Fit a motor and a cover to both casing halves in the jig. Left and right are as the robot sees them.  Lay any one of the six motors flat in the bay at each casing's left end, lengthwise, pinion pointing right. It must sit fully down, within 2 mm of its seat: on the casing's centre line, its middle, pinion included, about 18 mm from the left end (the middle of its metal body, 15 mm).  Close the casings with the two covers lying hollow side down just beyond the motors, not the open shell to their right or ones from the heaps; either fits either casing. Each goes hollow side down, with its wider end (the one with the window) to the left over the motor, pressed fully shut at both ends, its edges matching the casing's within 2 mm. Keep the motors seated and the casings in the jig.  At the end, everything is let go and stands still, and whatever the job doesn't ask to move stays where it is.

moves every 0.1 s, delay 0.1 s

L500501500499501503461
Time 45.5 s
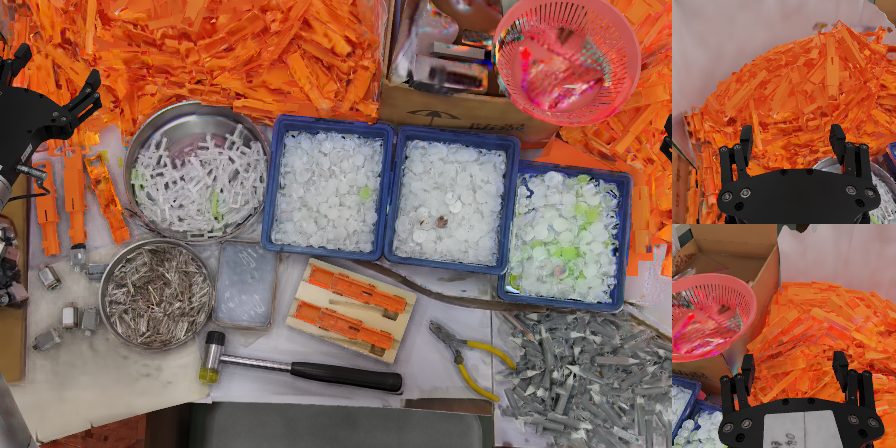C575 R592703328485528595599498516070e575729206 L431701342534527590593502465070e423728220

L500502500497502506460
L500505499494504512472
L500507499492507517491
L500509497489511524500
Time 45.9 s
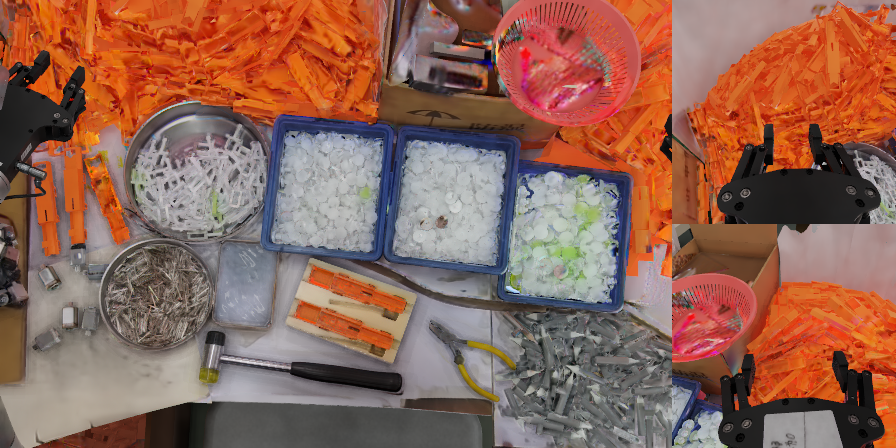C575 R592703328485528595599498516070e575729206 L431703341534539586590513459031e413722222

L498512496487514529500
L497515495486520532500
L496518493485524534500
L493519491486527533500
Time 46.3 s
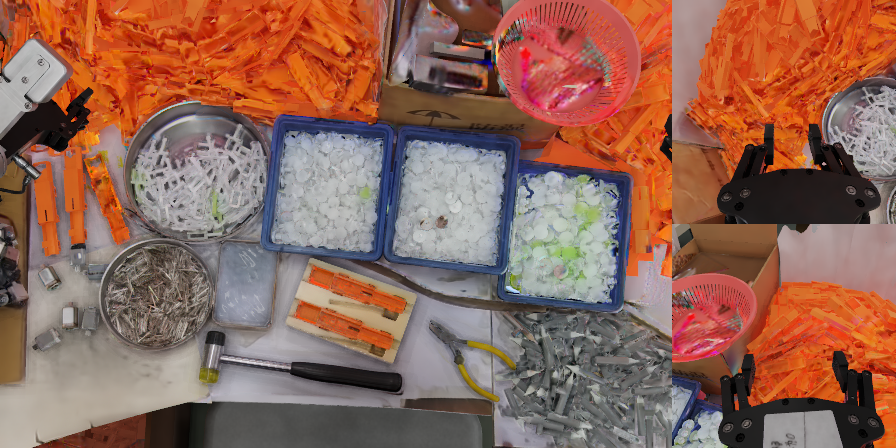C575 R592703328485528595599498516070e575729206 L431709338532567567563538432031e390703229

L494520490487529530500
L492521489488530527500e477439521
L493520488488532524500e489458522
L490521485490533521500
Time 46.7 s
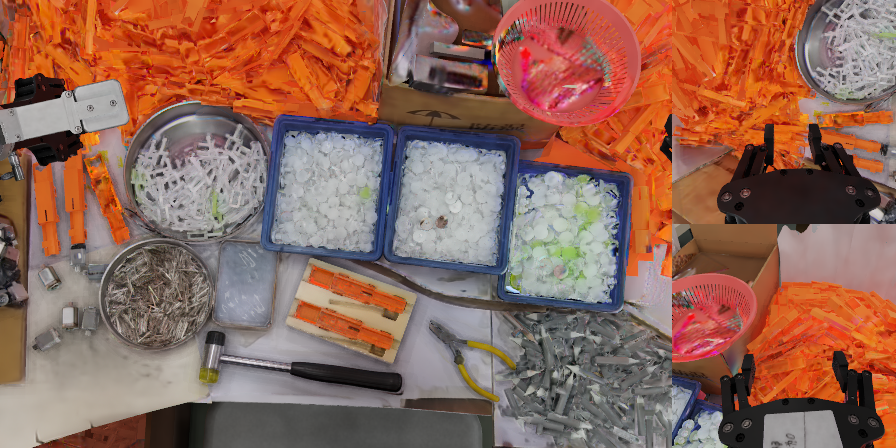C575 R592703328485528595599498516070e575729206 L430719333525588539508539408031e378680238

L494520486491534517500
L493523483492535515500e496464513
L491524481492537514500e498466512
L490524480493537511500
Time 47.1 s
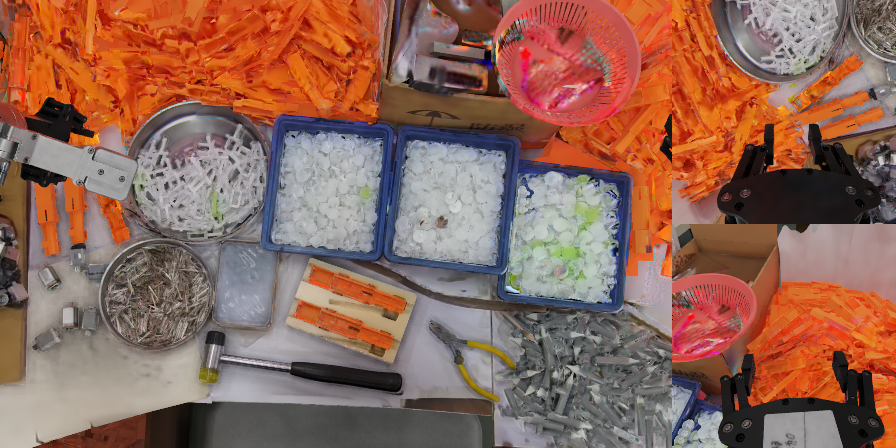C575 R592703328485528595599498516070e575729206 L428729325520597517452525416031e377670244

L492524480495536508500
L493527477496536506500
L496529475496536505500
L496528476497532503500
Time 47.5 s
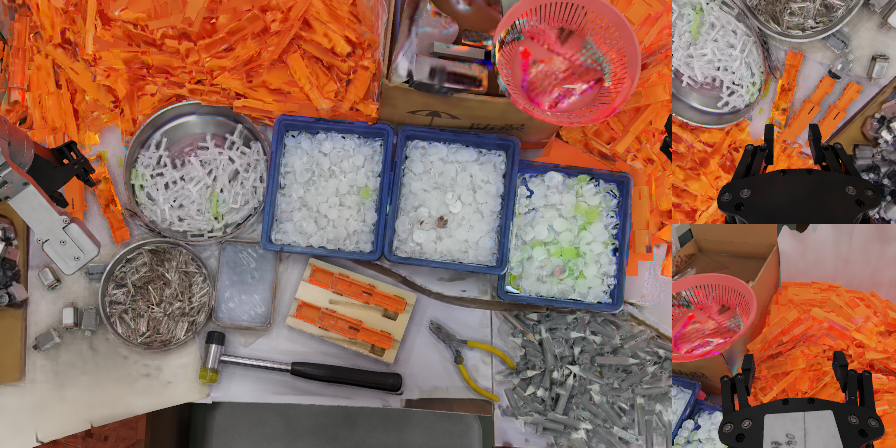C575 R592703328485528595599498516070e575729206 L425739316514599503413514453031e377666245

L497526477498529501500
L497522479499523500500e498495496
L497518482499518500500e498494496
L497510488499512501500
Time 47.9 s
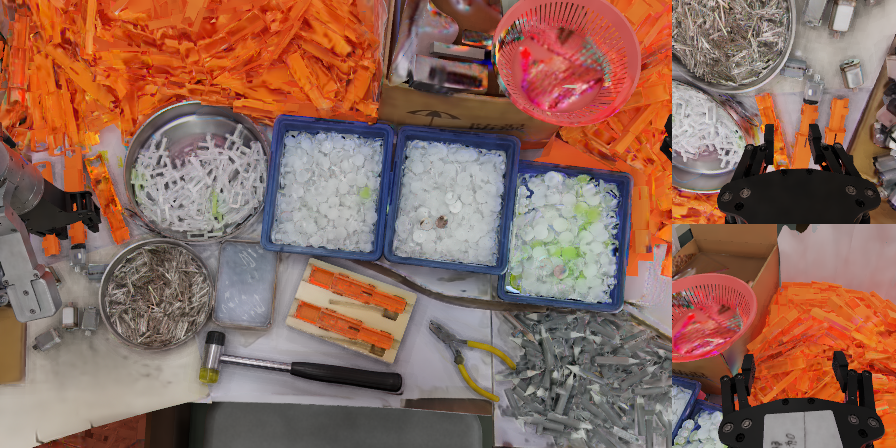C575 R592703328485528595599498516070e575729206 L423748309513599496402513486031e377666244

L499506493500507500500
L500503497500503499500
L499501497
hold
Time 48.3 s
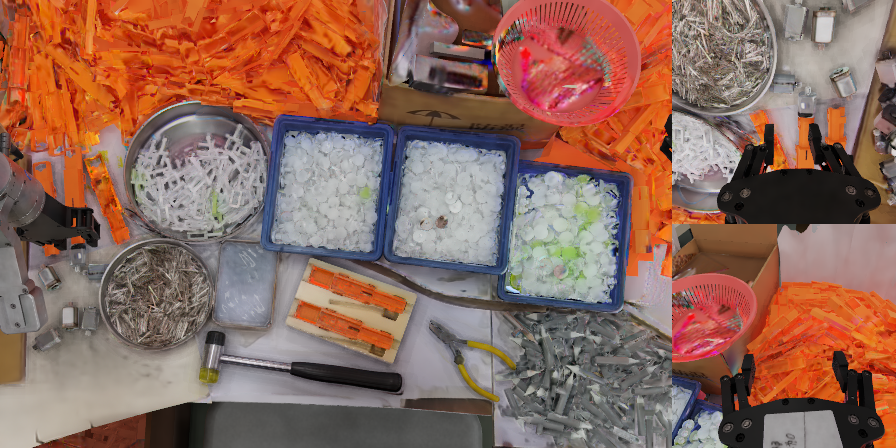C575 R592703328485528595599498516070e575729206 L423749307513599495401513492031e377666244

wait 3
L499502499499501502500
L498505499499501504500
L498506499499501504500
L498505499499501504500
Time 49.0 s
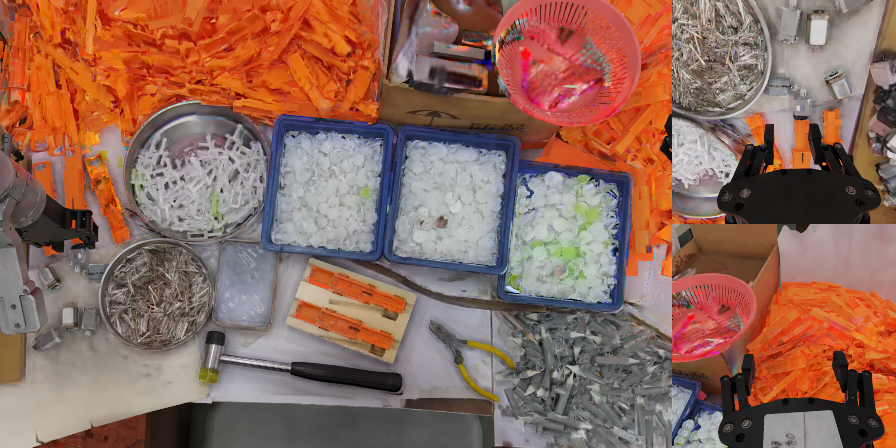C575 R592703328485528595599498516070e575729206 L422750307509599494401509493031e377666245

L499506499499501504500
L500507499499501503500
L499507499499501503500e502495508
L498505499e502493507
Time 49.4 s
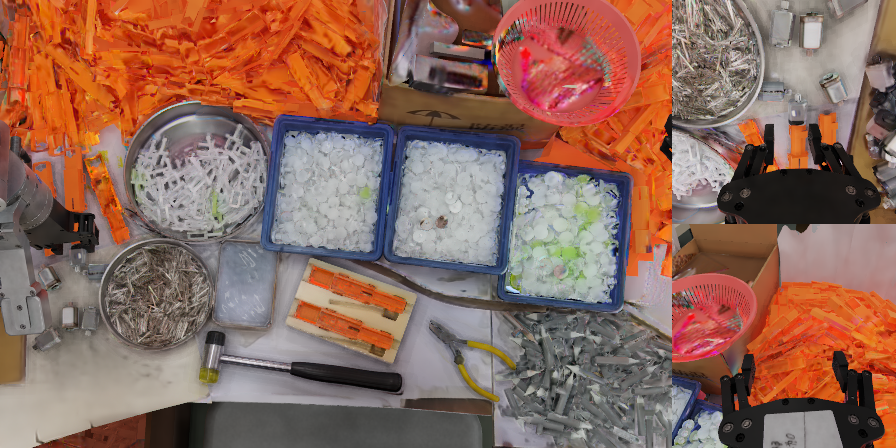C575 R592703328485528595599498516070e575729206 L421753306505600492400504493031e378666247

L499503501499501502500
L499504502499501503500
L500505501
L500506500
